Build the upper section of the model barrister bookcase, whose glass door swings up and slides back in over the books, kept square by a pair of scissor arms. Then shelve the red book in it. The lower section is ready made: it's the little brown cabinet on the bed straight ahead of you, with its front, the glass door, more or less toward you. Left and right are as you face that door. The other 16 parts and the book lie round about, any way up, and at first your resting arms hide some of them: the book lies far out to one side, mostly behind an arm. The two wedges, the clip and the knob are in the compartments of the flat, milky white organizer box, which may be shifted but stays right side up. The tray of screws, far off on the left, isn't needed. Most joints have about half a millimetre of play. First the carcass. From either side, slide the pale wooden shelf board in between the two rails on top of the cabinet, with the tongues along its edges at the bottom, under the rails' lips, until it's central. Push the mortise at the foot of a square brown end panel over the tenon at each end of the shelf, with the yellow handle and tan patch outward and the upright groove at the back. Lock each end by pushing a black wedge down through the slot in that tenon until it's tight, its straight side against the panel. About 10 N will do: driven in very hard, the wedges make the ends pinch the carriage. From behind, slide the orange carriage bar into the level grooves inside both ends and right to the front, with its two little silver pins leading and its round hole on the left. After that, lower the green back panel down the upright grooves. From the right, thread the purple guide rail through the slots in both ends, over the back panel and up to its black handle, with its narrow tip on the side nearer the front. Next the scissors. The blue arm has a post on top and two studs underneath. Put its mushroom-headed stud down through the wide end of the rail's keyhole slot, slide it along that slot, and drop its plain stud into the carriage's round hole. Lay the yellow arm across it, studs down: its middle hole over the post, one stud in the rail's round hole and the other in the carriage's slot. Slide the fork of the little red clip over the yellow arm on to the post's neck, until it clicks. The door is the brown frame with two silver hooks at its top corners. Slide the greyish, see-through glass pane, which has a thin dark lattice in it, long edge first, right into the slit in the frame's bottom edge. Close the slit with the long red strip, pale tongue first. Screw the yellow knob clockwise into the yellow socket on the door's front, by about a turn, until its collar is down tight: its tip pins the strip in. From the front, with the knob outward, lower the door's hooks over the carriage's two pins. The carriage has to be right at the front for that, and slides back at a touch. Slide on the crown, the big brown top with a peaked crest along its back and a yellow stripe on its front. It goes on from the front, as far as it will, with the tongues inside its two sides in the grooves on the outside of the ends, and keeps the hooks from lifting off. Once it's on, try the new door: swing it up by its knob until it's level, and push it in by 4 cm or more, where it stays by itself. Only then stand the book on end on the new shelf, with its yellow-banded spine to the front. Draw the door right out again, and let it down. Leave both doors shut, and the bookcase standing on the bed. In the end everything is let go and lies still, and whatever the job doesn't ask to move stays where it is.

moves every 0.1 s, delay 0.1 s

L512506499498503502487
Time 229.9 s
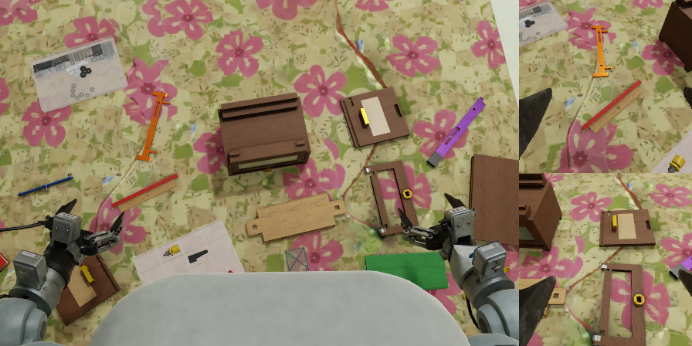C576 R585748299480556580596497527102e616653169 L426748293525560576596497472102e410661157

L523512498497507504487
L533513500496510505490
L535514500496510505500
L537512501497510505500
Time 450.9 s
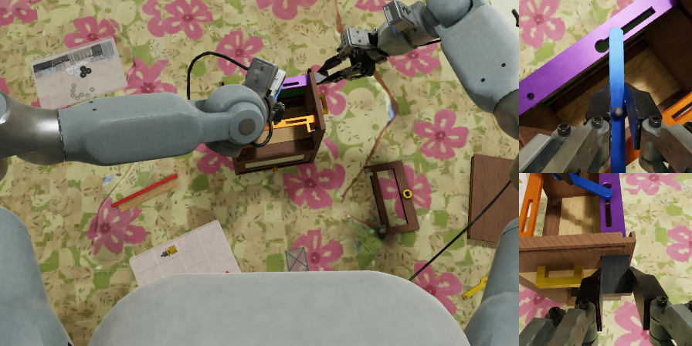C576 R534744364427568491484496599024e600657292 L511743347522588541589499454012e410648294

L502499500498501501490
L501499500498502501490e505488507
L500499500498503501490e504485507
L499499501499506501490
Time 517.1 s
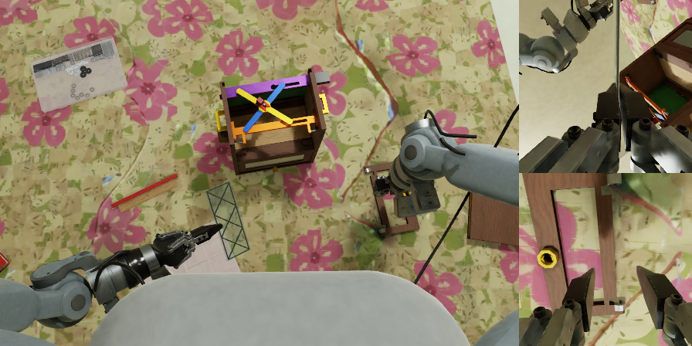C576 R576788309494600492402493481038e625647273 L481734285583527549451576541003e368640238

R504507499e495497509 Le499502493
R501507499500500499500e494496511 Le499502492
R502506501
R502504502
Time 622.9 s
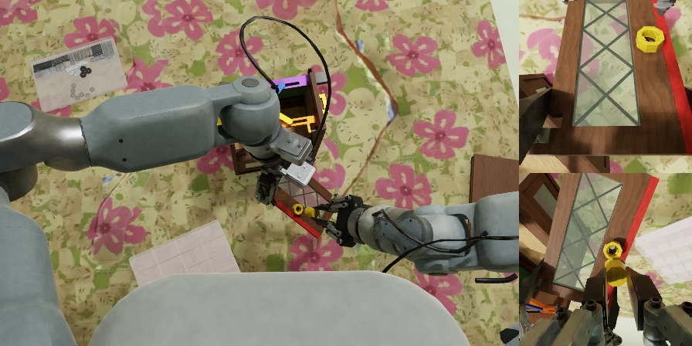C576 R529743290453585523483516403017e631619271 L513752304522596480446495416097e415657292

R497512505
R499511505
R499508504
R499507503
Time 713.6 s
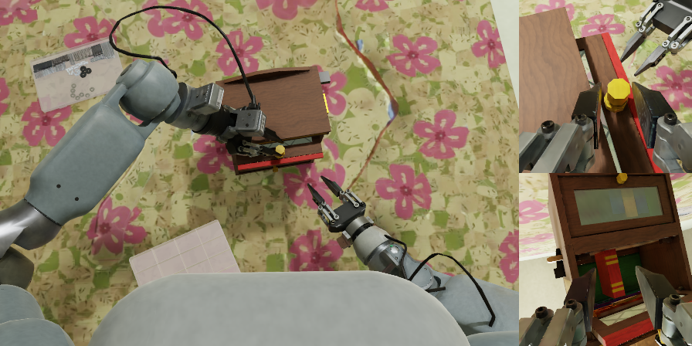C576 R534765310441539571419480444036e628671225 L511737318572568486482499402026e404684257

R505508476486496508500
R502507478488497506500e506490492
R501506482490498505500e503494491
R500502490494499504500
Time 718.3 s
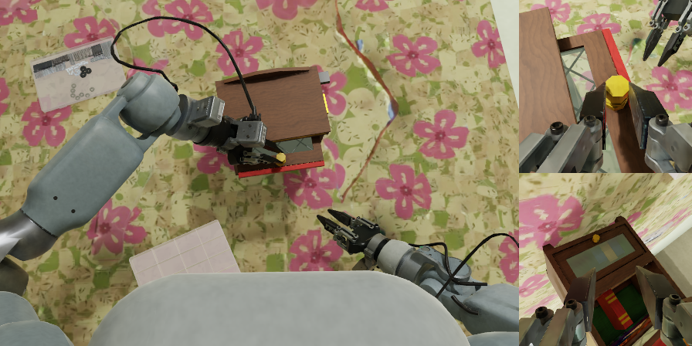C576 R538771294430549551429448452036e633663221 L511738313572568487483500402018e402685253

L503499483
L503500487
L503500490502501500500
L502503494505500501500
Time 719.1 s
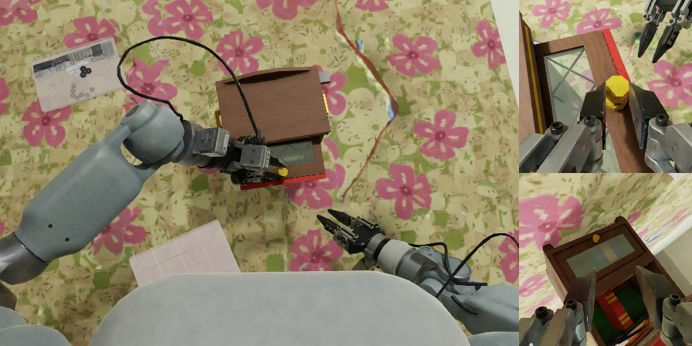C576 R538771294430549551429448452036e633663221 L512742307570571496483512402018e399685245

L502511494515501502500
L502512495516501502500
L502513495516500502500
L502513496516500502500
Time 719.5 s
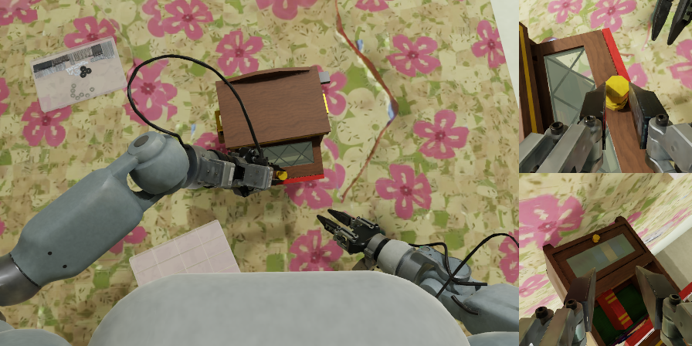C576 R538771294430549551429448452036e633663221 L512747307567573513481533408018e396685239

L502513496516501502500
L502513497516501503500
L501513497516500503500
L501513498516500502500
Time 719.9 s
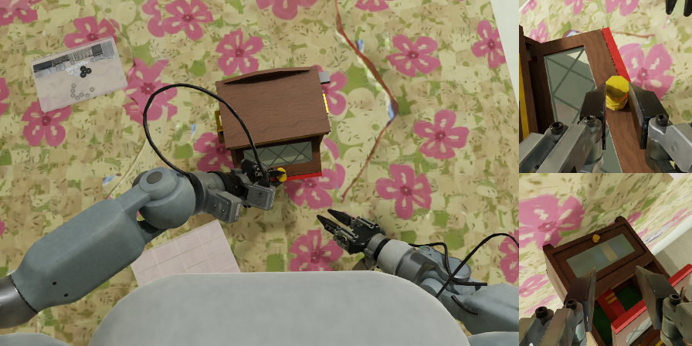C576 R538771294430549551429448452036e633663221 L512753309564571531479555419018e394685232

L501513499516501502500
L501514501516501502500
L500515502516500502500
L500514503516500503500
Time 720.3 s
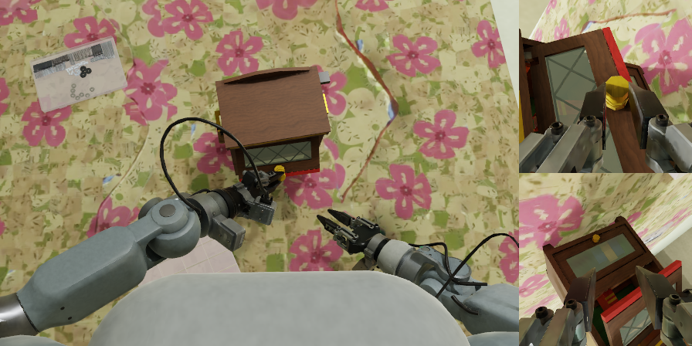C576 R538771294430549551429448452036e633663221 L511758311561563548476573435018e394685227

L500514504516500503500
L500514505516500502500
L500514506516500502500
L499513506515500503500
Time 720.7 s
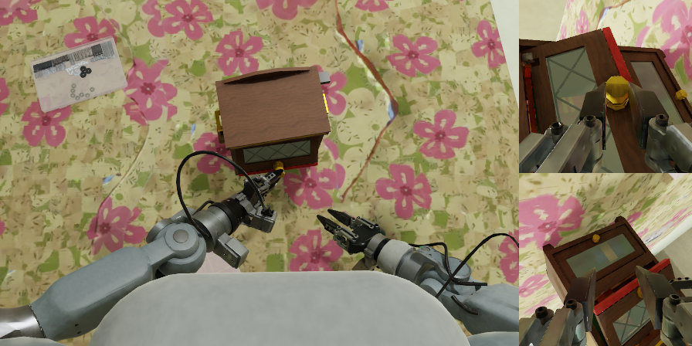C576 R538771294430549551429448452036e633663221 L511763315559551563473585456018e397688224

L499512507514500503500
L499510506511500502500
L499508505509500502500
L499507504508500502500e510507495
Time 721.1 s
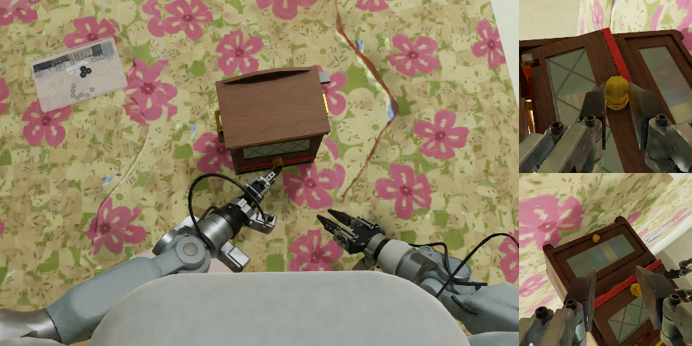C576 R538771294430549551429448452036e633663221 L510766319557540571470591473018e401691224

L499507504508499502500e511507495
L499507505508499501500
L499507505508500501500
L499505504505500502500
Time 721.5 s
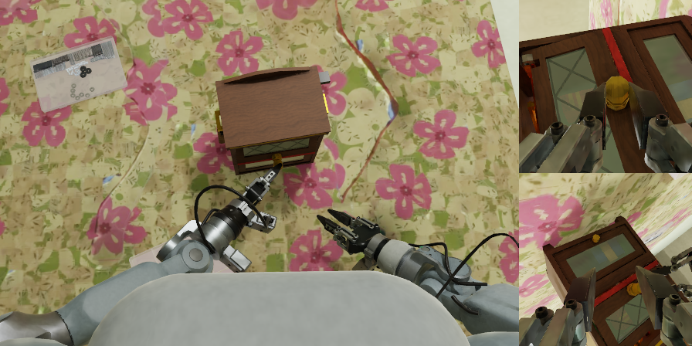C576 R538771294430549551429448452036e633663221 L510767321556532576468594485018e404693223

L499505503504500502500
L499504504505500501500
L499504503504500501500
L499504503503500501500
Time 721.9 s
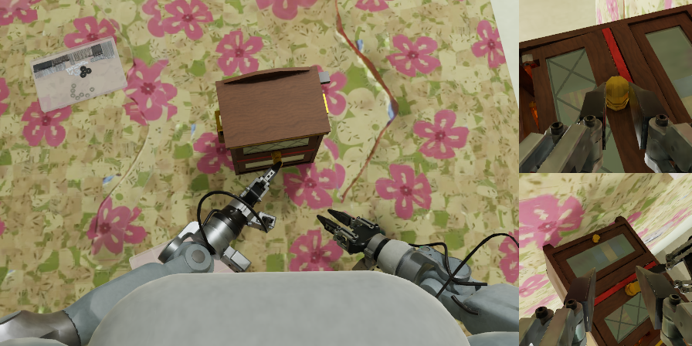C576 R538771294430549551429448452036e633663221 L510768323556527578467594491018e407694223

L499503502
L499503501
L499503500500499501514
L499503500500499501514
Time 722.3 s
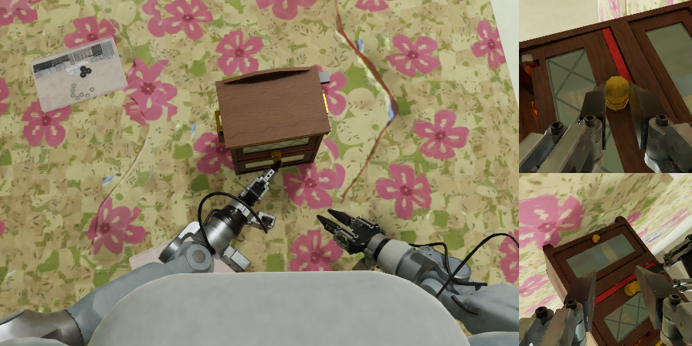C576 R538771294430549551429448452036e633663221 L509768323556526579466594493020e407695223

L501501500500500500510
L502499499
L502499499
L502499500
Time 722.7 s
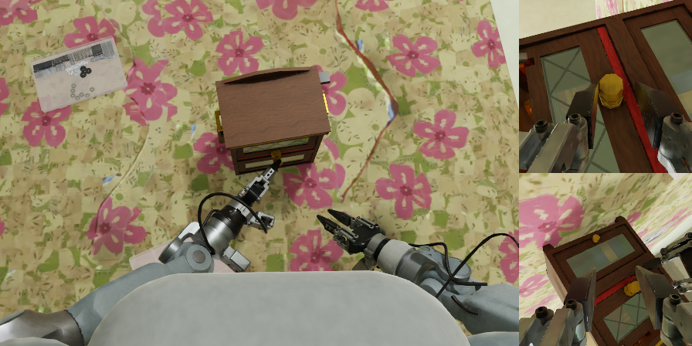C576 R538771294430549551429448452036e633663221 L509769324555526579466594493031e408695223

L502499500
L502498500
L503498500
L503498500
L502498500
L502498500
L502498500
L502498500
L502498500
L502498500
L502498500
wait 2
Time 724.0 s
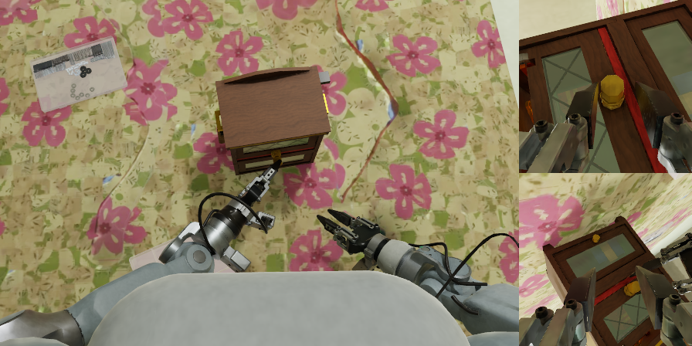C576 R538771294430549551429448452036e633663221 L509769323555526579466594493031e407695223

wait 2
L494498492
L487495484
L478493478499500501529
L474488478500500500529
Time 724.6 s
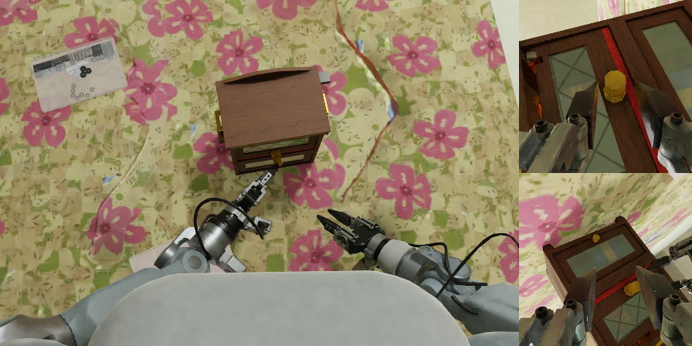C576 R538771294430549551429448452036e633663221 L506767319556526579466594493035e404693221

L480489485500500500520
L478488487500499500505
L475484487
L474485486
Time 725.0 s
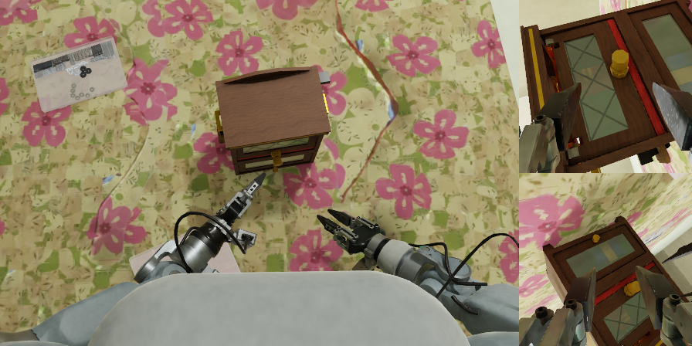C576 R538771294430549551429448452036e633663221 L498762312556525579466594494059e396687217

L485490492
L488491494
L486491494e490489489
L484493494e490488488
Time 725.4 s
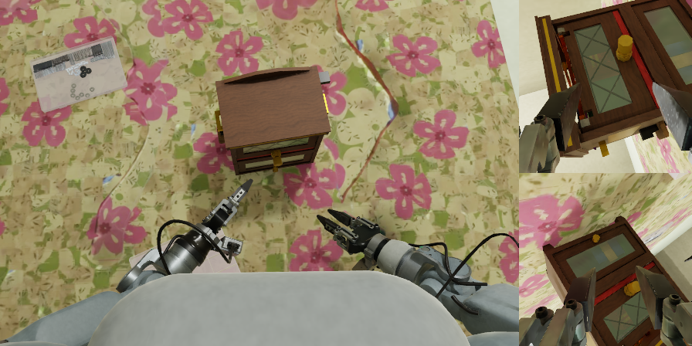C576 R538771294430549551429448452036e633663221 L492758308556525579466594494059e390681214

L488494495
L490495496
L492496497
L492497497
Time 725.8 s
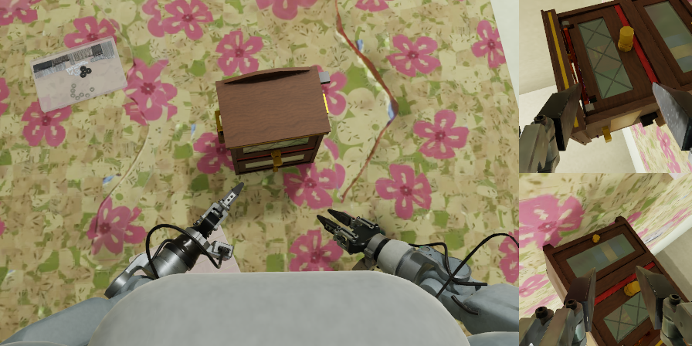C576 R538771294430549551429448452036e633663221 L488755306556525579466594494059e387678211

L492497498
L492497498
L493497498
L495498499
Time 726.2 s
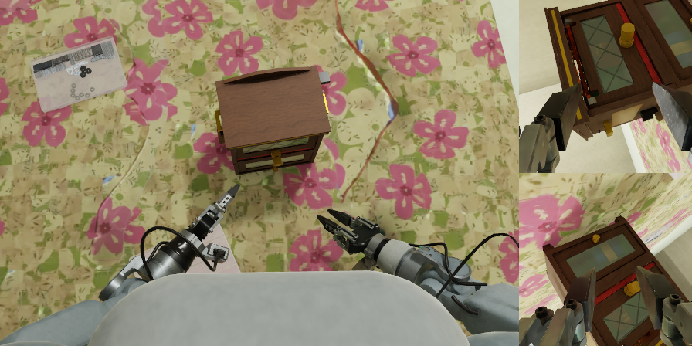C576 R538771294430549551429448452036e633663221 L486754305556525579466594494059e386676210

L496499500
L497500501
L497501501
L497501501
L497501501
L497501501
L497501501
L498501500
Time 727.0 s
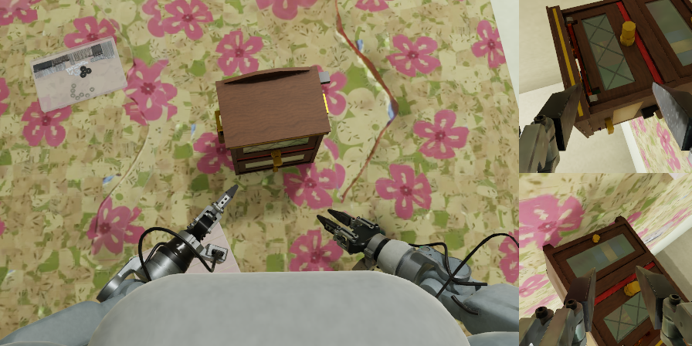C576 R538771294430549551429448452036e633663221 L485753305556525579466594494059e385675210

hold
hold
hold
hold
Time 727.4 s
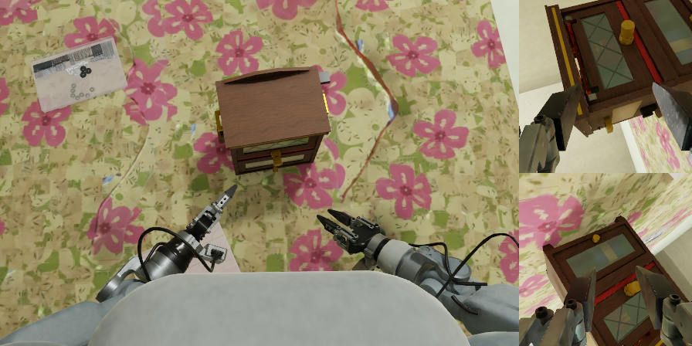C576 R538771294430549551429448452036e633663221 L485753305555526579466594493059e385675210

hold
hold
hold
hold
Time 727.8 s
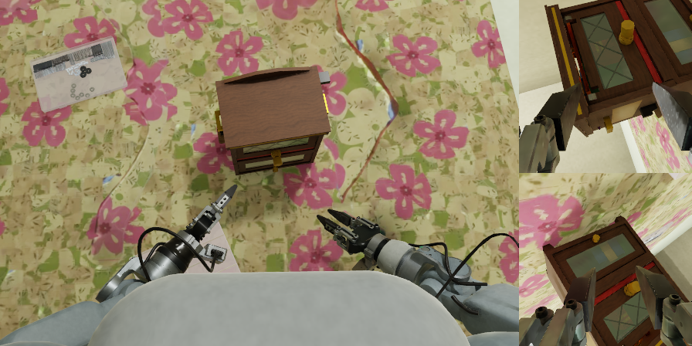C576 R538771294430549551429448452036e633663221 L485754305555526579466594493059e385675210

hold
hold
hold
hold
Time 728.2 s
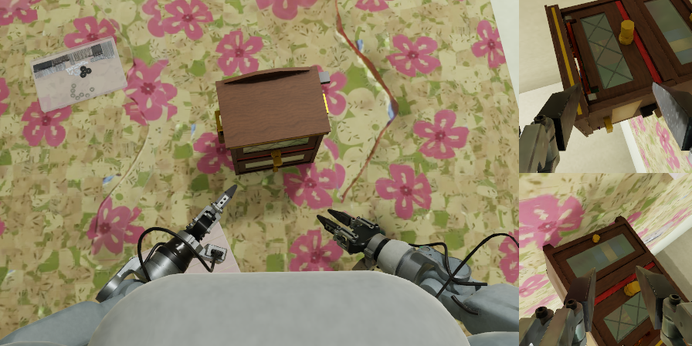C576 R538771294430549551429448452036e633663221 L485754305555526579466594493059e385675210

done
